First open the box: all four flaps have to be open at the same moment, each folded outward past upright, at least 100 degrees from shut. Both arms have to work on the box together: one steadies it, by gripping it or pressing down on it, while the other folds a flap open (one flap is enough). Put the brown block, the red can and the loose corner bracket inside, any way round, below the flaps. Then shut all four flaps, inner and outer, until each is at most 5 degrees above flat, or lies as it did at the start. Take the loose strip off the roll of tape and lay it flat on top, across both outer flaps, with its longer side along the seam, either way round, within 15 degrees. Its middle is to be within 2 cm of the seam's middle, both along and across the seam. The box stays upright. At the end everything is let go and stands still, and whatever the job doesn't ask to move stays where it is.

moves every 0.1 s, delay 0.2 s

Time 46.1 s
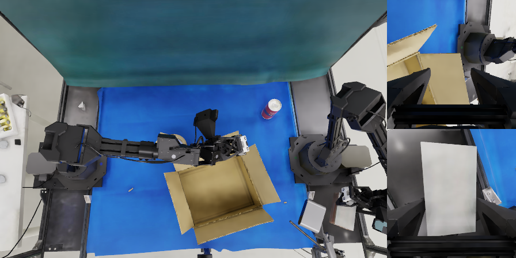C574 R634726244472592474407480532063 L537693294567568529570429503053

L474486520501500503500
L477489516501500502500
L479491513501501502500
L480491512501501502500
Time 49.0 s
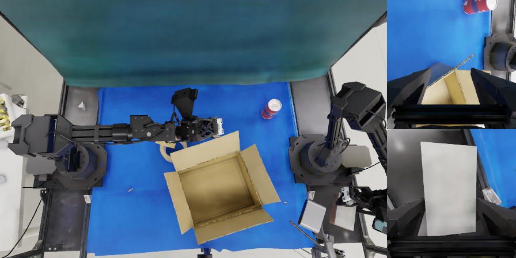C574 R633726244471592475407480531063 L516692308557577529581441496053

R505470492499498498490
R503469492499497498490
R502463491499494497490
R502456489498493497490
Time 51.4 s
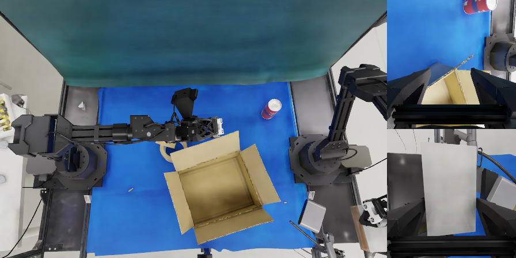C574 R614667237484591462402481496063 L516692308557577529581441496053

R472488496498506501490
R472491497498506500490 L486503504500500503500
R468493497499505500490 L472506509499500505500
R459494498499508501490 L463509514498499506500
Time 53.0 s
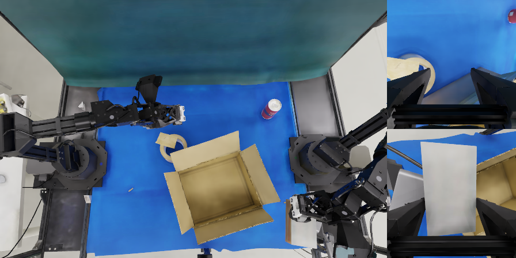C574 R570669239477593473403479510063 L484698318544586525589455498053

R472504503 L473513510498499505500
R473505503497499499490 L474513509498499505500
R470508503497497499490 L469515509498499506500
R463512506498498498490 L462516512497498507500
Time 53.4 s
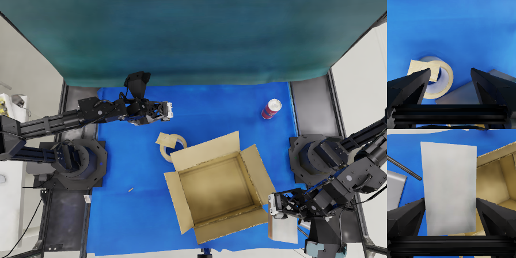C574 R559673242480595474402482508063 L473700322540588524591458499053

R473506505 L474514509497498505500
R474508504497499500490 L473515508498498505500
R472510505496496500490 L469517508498499506500
R466514508496496499490 L462518511498499507500
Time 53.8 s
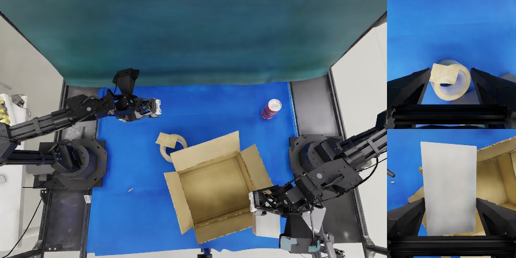C574 R550679244484596475401485504063 L463703326536590523593463501053

R474508506496498500490 L473515508498498506500
R475509505496498501490 L473515507498498505500
R473512505495496501490 L469516508498499506500
R468517509495495501490 L462517511498497507500
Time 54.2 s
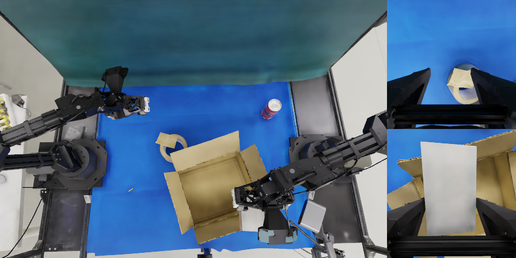C574 R541686247488596473401488499063 L452705329532592524594467501053

R476509508496498501490 L473515507498497506500
R477510506496497502490 L474515506498498506500
R475513506495495503490 L469517507498498506500
R471519509495495503490 L462519510498497507500
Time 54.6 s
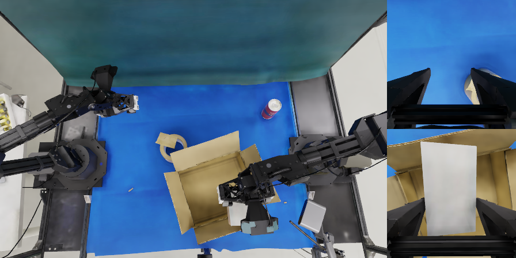C574 R533694250492595471401489492063 L441708332527593525596472503053

R478510508496498502490 L473515507498497505500
R479511507496498502490 L473515506498497505500
R477515507495496503490 L469516507498497506500
R474522509495495503490 L461518509498496507500
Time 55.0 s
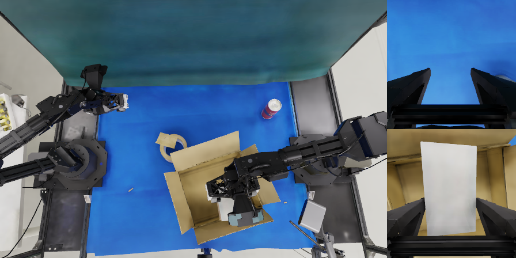C574 R526702253494595469402489486063 L430711335522594526597476504053

R480512508496498503490 L473515506497497506500
R482513507496498504490 L473514506497497506500
R481518506496496504490 L468515507497497506500
R479525508496496504490 L460517510498495507500
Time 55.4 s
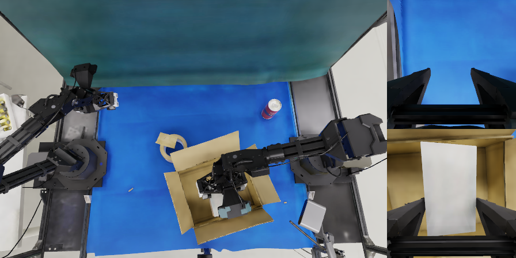C574 R520711256495594467403488479063 L420714338516595528598481506053

R485515507496499503490 L472514506498496505500
R487517506496500503490 L474513506498496504500
R488523506497499503490 L470514507498497505500
R488531507497498503490 L461516509498495505500
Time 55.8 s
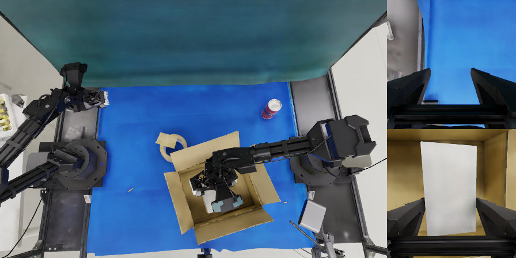C574 R514720258495593464405485473063 L408717340510595529599487509053

R492520505497499502490 L473513506497496504500
R495519504497501501490 L474515505497495503500
R497522502498501501490 L471518505497497504500
R497524502 L465521505497495504500
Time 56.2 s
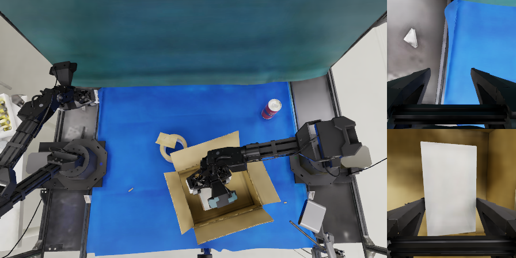C574 R511731260495593463406483469063 L397719343504595531599492513053

R498516502498502502490 L474519504497495503500
R498508501498502502490 L483522501496497502500
R498504502498502501490 L488525499496498501500
R497501501498502501490 L489525498496498501500
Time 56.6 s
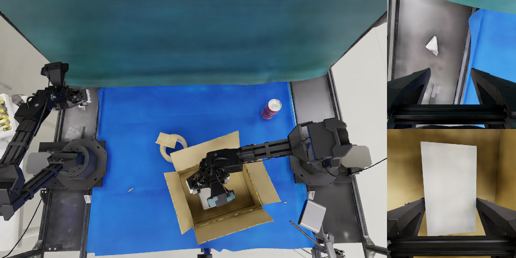C574 R511740260495593463407482468063 L387722345498594533599497516053

R498500501498503501490 L491523498496498500500
R498499501498503501490 L493520498495499500500
R498498501498502501490 L495518498495498500500
R498498501498502501490 L496518497496498500500
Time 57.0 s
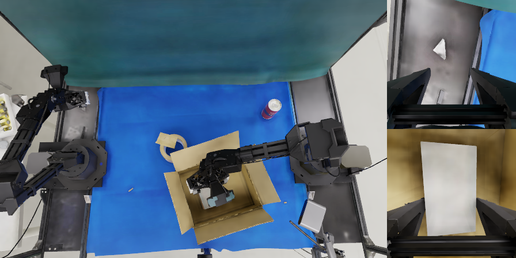C574 R511742260495593464407482469063 L383727346496594533599499517053

R498497501498502501490 L496517498496498500500
R498497501497502501490 L495517498496498499500
R498497501498502501490 L496516497496498499500
R498496501498503501490 L498514497496498499500
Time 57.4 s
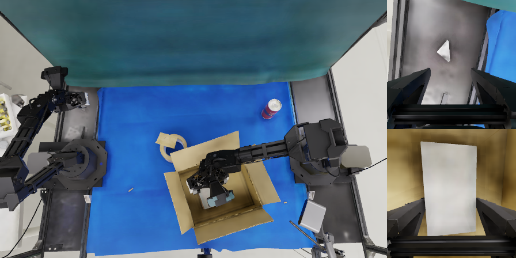C574 R511744260495593463407482469063 L382730346495594533598500518053

R499496501498503501490 L500511497496499499500
R499496501498502501490 L500510496496499499500
R498495501 L501510496496499499500
R499495501 L501510496496499499500
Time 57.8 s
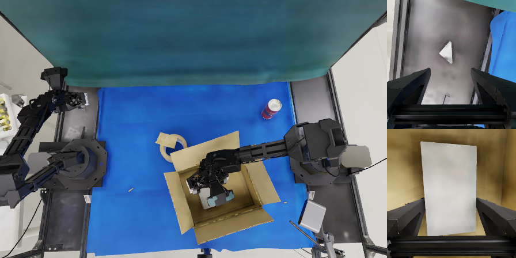C574 R511744260495593463407482469063 L381731346494594533598500518053

R499495501 L500507498497499499500
R499496501 L500505498
R499496501 L500503499
R499496501
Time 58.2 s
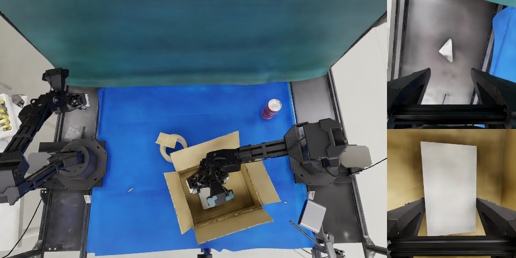C574 R511744260494592462407482470063 L381733345495595530598500519053

R499496501
R499496501
R499496501
R499497501500501501514
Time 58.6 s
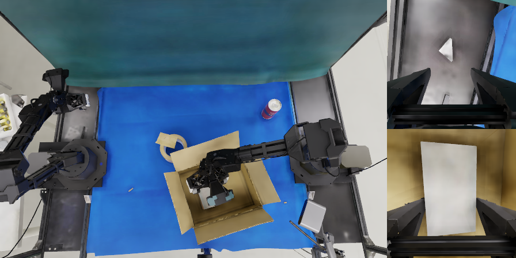C574 R511744260494592462406482470063 L381734345495595530598499519053

R499497502
R499496501
R499497500
R499498498
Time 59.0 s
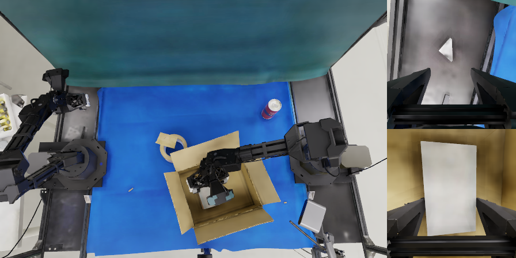C574 R511744261493592462406481471064 L381734345495595529598499519053

R499498498
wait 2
R503484499
R506470500
R507472501
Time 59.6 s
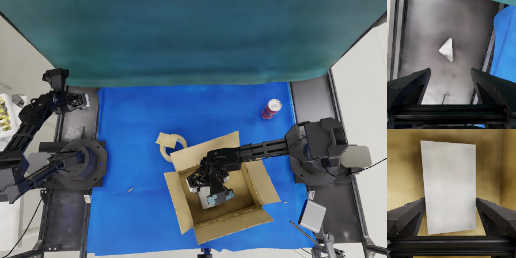C574 R511743261493592462406481471064 L381734345495595529598499519053

R505472504499501499500
R504469507498503498500
R502462510498504499500
R499471508498503500500
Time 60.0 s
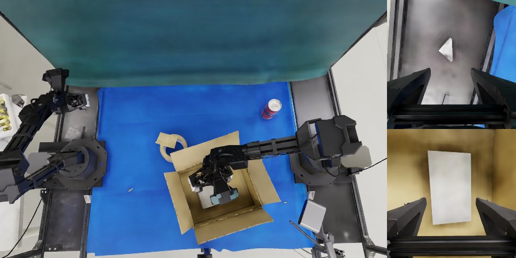C574 R513732261493592461406481471064 L381734345495595529598499519053

R502474513497505499500
R506472518495507499500
R507466524493510499500
R505477518495508499500
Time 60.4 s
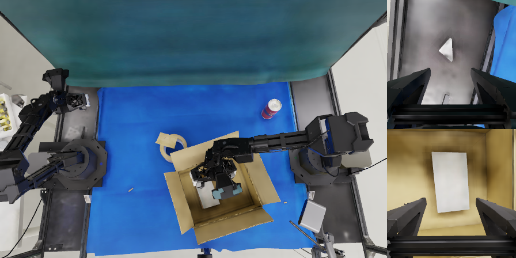C574 R515722264493590458405481476064 L381734345495595529598499519053

R509482519494508498500
R513482522492510498500
R516479527491512498500
R511487521494509498500
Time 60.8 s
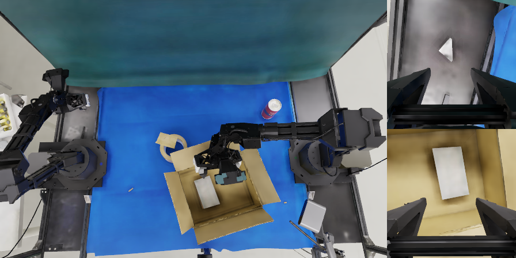C574 R517712271488587452403480487064 L381734345495595529598499519053

R513490520493508498500 L498508503
R516489522492509498500 L495516505500499500500
R519485529491512499500 L494522507500498500500
R513491522494509499500 L495516504
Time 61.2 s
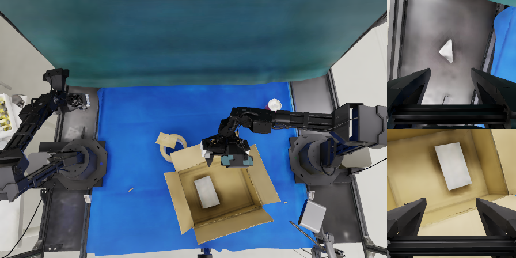C574 R522705279483583447402480500064 L380735346495595530598499519053

R515494520494508499500 L496516503500498500500
R519494522493509499500 L496518504
R523490529492511500500 L495521504
R516495524494509499500 L496515503
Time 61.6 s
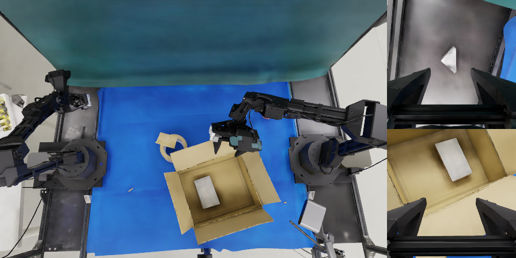C574 R527700288476579443403480513064 L379741348494595530598499521053

R517498522494509499500 L497512501
R521500523493509499500 L499511501
R525499529492512500500 L499512501
R518501523494509499500 L499509499
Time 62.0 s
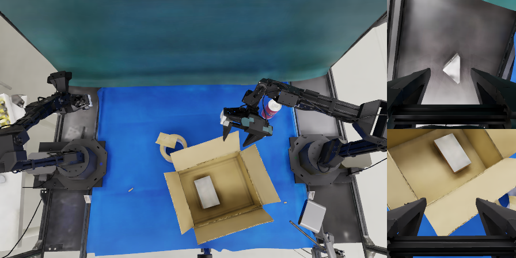C574 R534696296469575442405480525064 L378746350494595530597499522053

R519505520494509499500 L500505498
R523508521493510499500 L500502498
R528510528493513500500 L500501498
R520509522494510499500 L500501498
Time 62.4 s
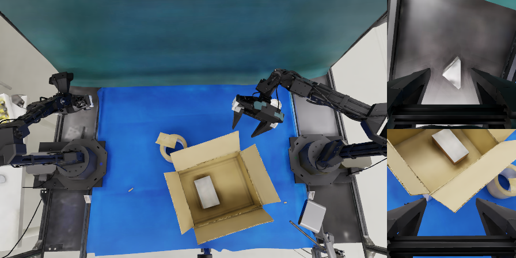C574 R541695305461571442409481537064 L378749350494595530598499522053

R520511520493509499500 L500501498500499500460
R523514520492510500500 L500500498500499500460
R528517525491513500500 L500500499500499500462
R520514518493510499500 L500499500500500500480
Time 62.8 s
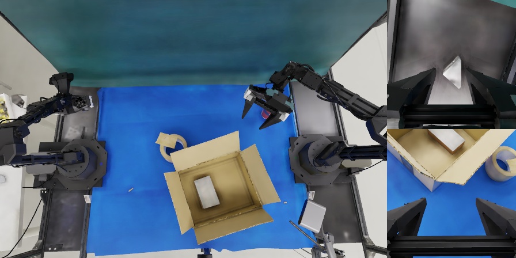C574 R550696313453568444415482550064 L377749350494595529598500522030

R520515516493509500500 L500499500500500500481
R523517517492510501500 L500499500500500500481
R528519522490513501500
R529520524489514501500
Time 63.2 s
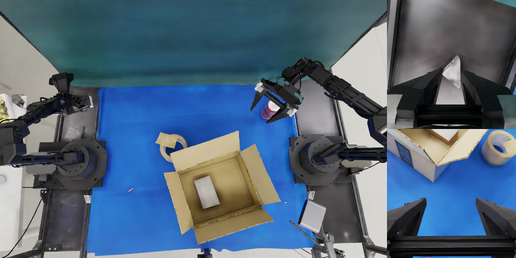C574 R558700320445564447422483561064 L377749350494595529597499523020

R530523523488514501500
R528522521488513502500
R528522521487513503500 L500495500
R529522521487513504500 L500490500
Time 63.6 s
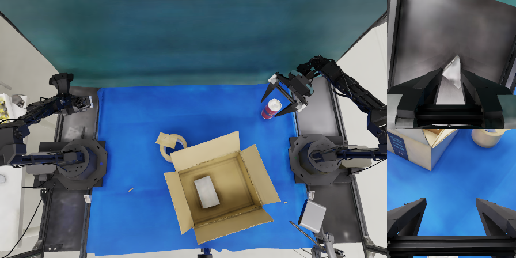C574 R568705329435559453434487574064 L377749349494596529597500523020

R528521519488512504500 L500487502
R528522518488512505500 L500478504
R529523517488511506500 L500470506
R528523516488511507500 L500467507
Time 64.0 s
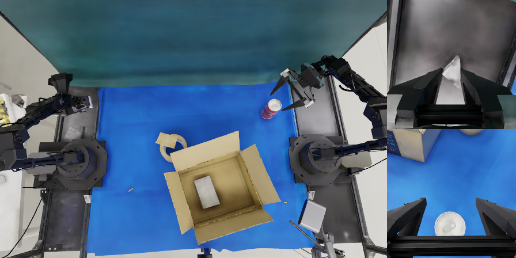C574 R577710337426552458447492584064 L378747348494596527597500523020

R519517510490507505500 L500476507
R513518506492505504500 L501480507
R510520504494504504500 L501481507
R511521504494504504500 L501480507
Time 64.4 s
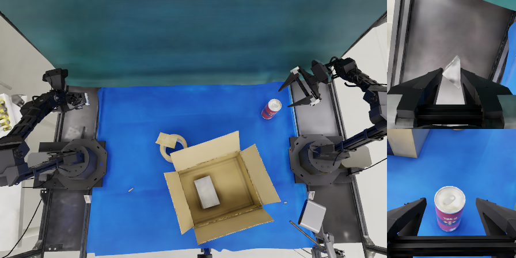C574 R586716342419545463457496590064 L377739348494596527597500524020

R510519503494504503500 L501482507
R507517500494503503500 L501485508
R505515499495502502500 L501487507
R505514499495502502500 L501488507
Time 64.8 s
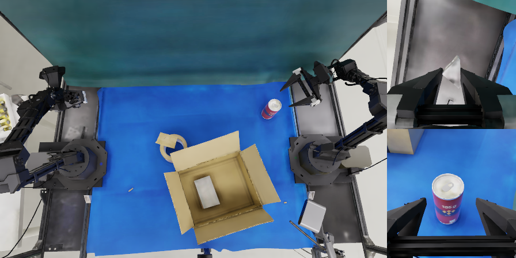C574 R589720345416542466461497592064 L377734348494596527597500524020

R504513499495502502500 L501487507
R505512499495502503500 L501488507
R504513498495501503500 L501488508
R503510497495501502500 L501490507
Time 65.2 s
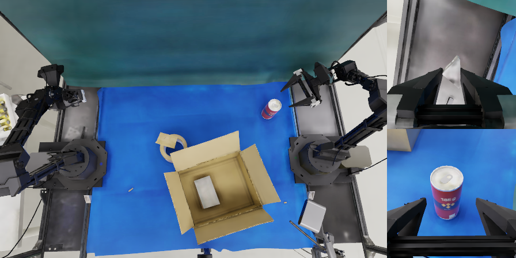C574 R590723346415541467463498593064 L377732348494596527597500524020

R502508497495501502500 L502492507
R501507497495500502500 L501493507
R501506497496500502500 L501494507
R501505497496500501500 L501494507
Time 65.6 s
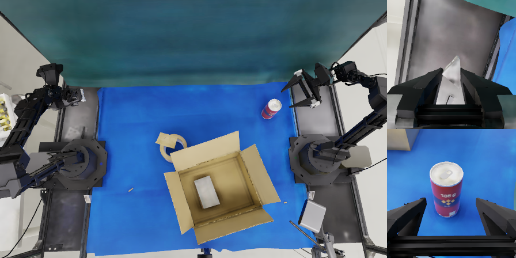C574 R591725346414540468464498593064 L377731348494596527597500524020

R501505497496500501500 L501494507
R501504497497500501500 L501495506
R500502498 L501497504
L501499502
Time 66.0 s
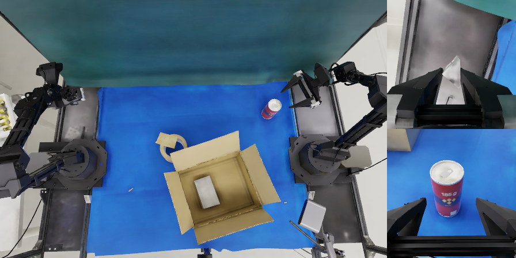C574 R591726346414538467464500593064 L377730349494596528597499523020

hold
hold
hold
hold
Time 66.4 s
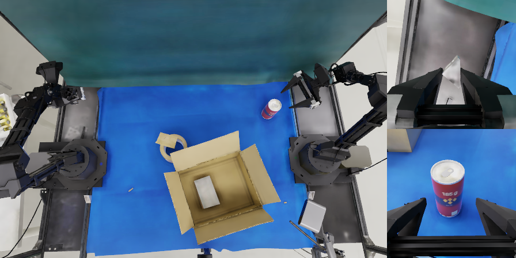C574 R591726345414538466464501593064 L378729350494596529597499523020

L508488497499501501490
L517476494498503501490
L523469493498505502490
L526473489498505503490
L530478485497505503490
L532481483497506503490
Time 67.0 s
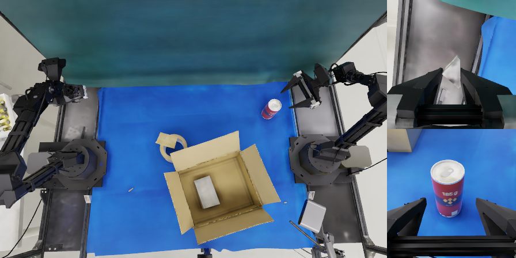C574 R591726345414538466464501593064 L384722348494596528598501519020

L521488489498504502490
L520489488498503502490
L523488485498502503490
L531486481498505503490
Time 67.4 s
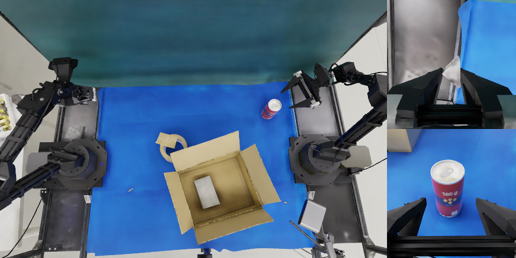C574 R591726345414538466464501593064 L394716343493597525599504512020

L521490487499504502490
L520490487499502501490
L523489485498500501490
L531486481498503501490
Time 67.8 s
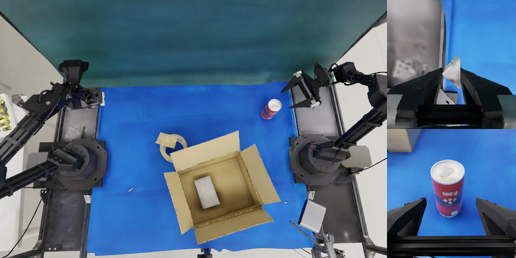C574 R591726345414538466464501593064 L404712338493597524600505508020

L521491487498502501490
L520492487497502501490
L523491485496500501490
L531489480495502501490
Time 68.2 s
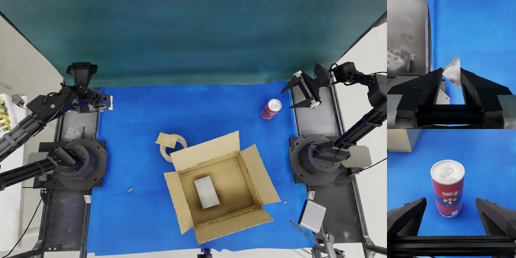C574 R591726345414538466464501593064 L413707333494597523600505505020

L521493485496501501490
L521493485496501501490
L524492483495500501490
L530490478495501501490
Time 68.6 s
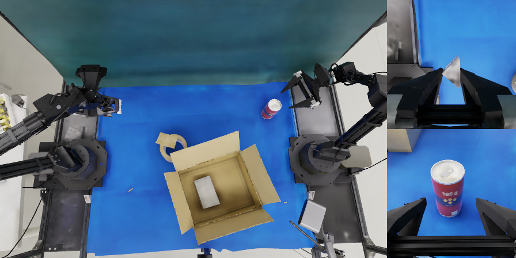C574 R591726345414538466464501593064 L422703327496598519600504504020

L521494485496501501490
L520494485496500502490
L524492482496499503490
L529490477495501503490
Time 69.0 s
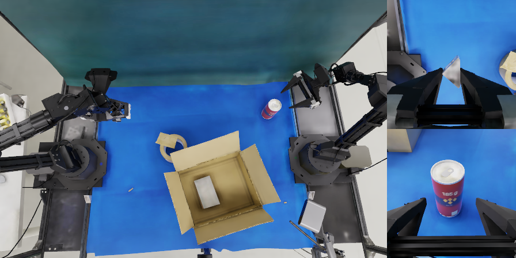C574 R591726345414538466464501593064 L431700321497599514600503502020

L520494484497501502490
L520495485497500502490
L524494482497499503490
L530493476497501503490
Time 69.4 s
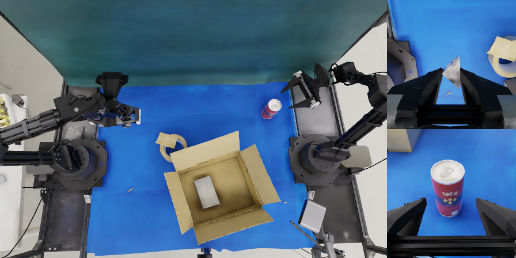C574 R591726345414538466464501593064 L440696315496599510600503501020

L520496483498501503490
R495505497 L520497484499500503490
R490510495 L524496483500498503490
R486513493 L530495478500499503490
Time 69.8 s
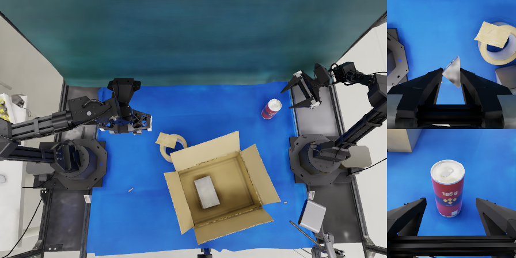C574 R591726345414538467464501593064 L449694308495600507600505500020

R489510495 L521497484500500503490
R490510494 L521499485501500503490
R488512494 L525499483502498503490
R485513493 L530499478502498503490
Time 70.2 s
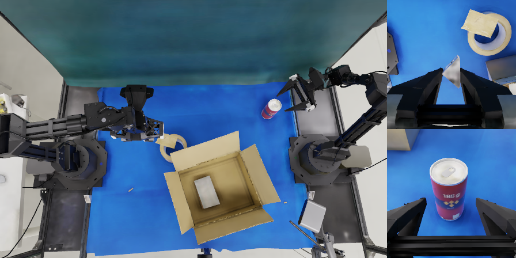C574 R588730343414538467464501593064 L459692301493600507600507501020

R489509494 L520499484502499503490
R491507495 L520501486503499502490
R490508495 L525502484504497502490
R488508495 L531504479504497502490
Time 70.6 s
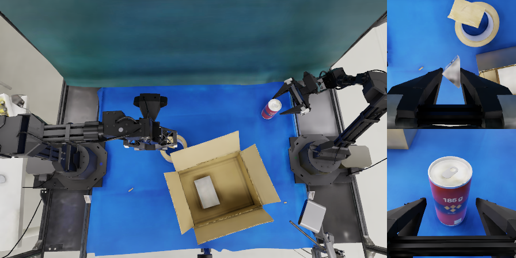C574 R584734341414538467464501593064 L468692295491599508600508502020

R491506496 L520502485503499502490
R492505496 L520504486504498501490
R492505496 L524505485505496500490
R490505495 L529508481505496501490
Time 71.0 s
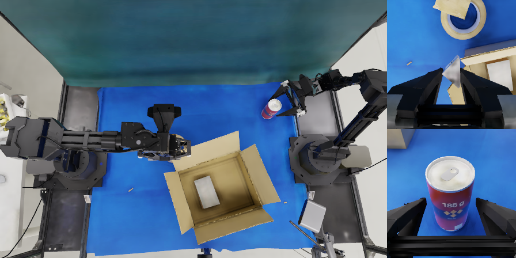C574 R581736340414538467464501593064 L478693288490599511599509504020

R492504496 L519505486504498501490
R495502497 L519507487504497501490
R498501498 L523510486505495500490
L528512482506494499490
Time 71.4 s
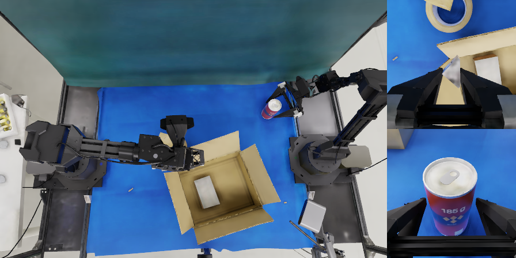C574 R579737339414538467465501593064 L487696282490598515599509508020

R499500498 L518508487505497500490
R499500498500500500460 L517510487504496500490
R499500498500500500460 L521513488505494499490
R500500499500500500460 L525518485505493499490
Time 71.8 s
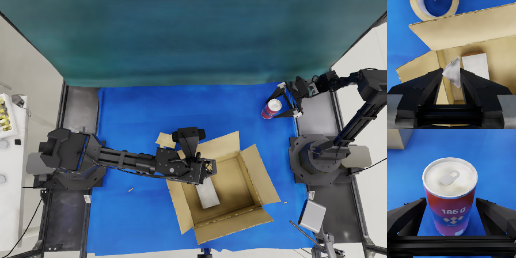C574 R579738339414538467465501594057 L496700276489597520599508512020

R500500499500500500460 L516511489504496499490
R500500499500500500460 L514514490504496499490
L516520491504495498490
L519526489505494498490
